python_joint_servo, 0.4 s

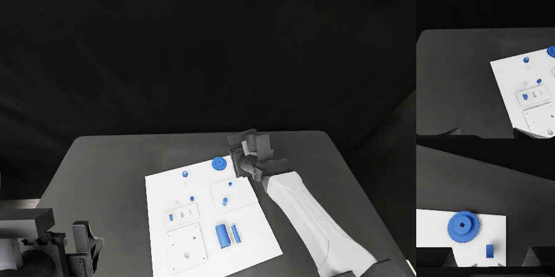R joints 9 138 120 -30 -6 -7, 590 -147 57, 64 20 -74, 31 -95 1, 28. L joints -1 72 72 -40 0 1, 341 243 228, 76 -2 -65, -3 -100 0, 74. Camera 269 -7 642, 63 -4 -77, -6 -100 1
right.servo_j([0.153, 2.409, 2.089, -0.517, -0.104, -0.126])
right.gripper.move(0.028)
left.servo_j([-0.021, 1.259, 1.253, -0.704, 0.004, 0.013])
left.gripper.move(0.074)

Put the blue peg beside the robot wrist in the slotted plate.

right.servo_j([0.141, 2.445, 2.134, -0.515, -0.130, -0.139])
